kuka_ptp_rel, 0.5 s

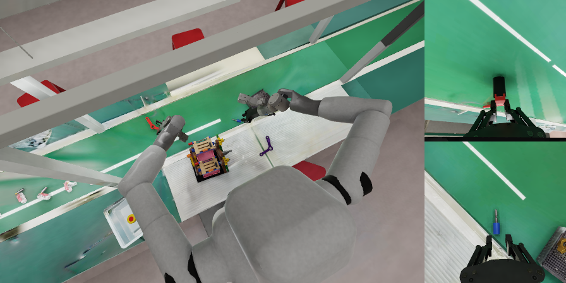R joints 70 63 -107 -90 66 25 15, 437 -258 54, 32 38 -87, 72 -69 -4, 24. L joints -72 14 113 -52 28 13 -57, 597 191 28, 43 31 -84, -65 75 -5, 14. Camera 129 95 1014, 26 -13 -96, -45 -89 0

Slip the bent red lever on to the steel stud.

R: PTP_REL {A1 -16.87, A2 2.85, A3 -1.29, A4 8.54, A5 -0.89, A6 -44.40, A7 -1.09}
R: GRIP(25.1)
L: GRIP(0.0)
